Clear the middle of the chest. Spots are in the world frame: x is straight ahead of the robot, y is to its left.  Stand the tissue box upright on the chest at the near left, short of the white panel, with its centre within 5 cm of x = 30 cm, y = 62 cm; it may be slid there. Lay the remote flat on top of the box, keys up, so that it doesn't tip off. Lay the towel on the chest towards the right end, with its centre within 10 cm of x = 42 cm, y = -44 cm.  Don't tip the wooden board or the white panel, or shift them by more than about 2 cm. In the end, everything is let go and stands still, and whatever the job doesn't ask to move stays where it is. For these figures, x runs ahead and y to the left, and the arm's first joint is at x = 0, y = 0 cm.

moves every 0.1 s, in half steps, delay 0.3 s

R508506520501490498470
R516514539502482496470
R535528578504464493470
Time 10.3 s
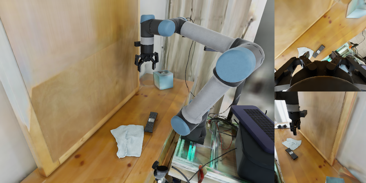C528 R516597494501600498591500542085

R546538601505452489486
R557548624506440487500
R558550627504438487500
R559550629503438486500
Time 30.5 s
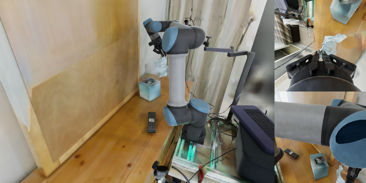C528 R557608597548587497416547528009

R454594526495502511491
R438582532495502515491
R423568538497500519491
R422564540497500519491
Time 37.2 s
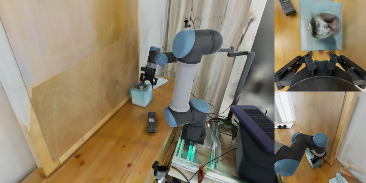C528 R518653543482598489413490548062

R442500391500488500500
R443502389503490499500
R447502387501490498500
R449502386500490500500
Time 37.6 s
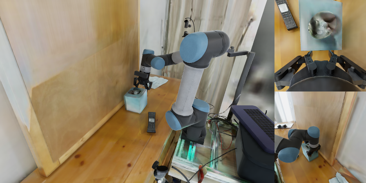C528 R507653524483598488409489541062

R451500387500488500500
R451502387502490501500
R454502386503490499500
R457502383500490500500
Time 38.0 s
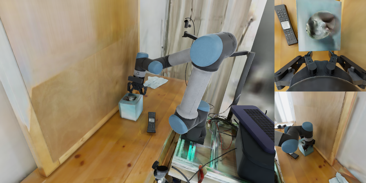C528 R497652504484598488407490535062

R460502382500490500500
R460502382500490500500
R462502383501492498500
R464502384501492498500
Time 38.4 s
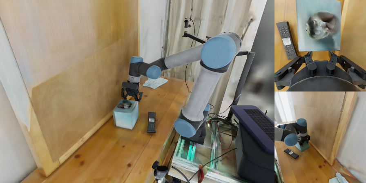C528 R489652484485598488405489529062

R466504383500492500500
R465502380500492500500
R467502381500492500500
R467502381501492498500
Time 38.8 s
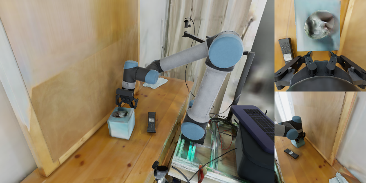C528 R483652463486598487403490524062

R472504381500492500500
R473502379500492500500
R475502378
R476502377501496498500
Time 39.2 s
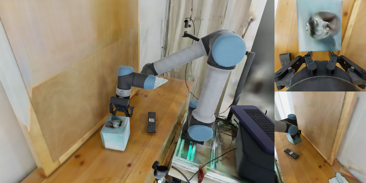C528 R477653442487598487402490519062

R480504378
R480504378500496500500
R482504379
R481502377500496500500
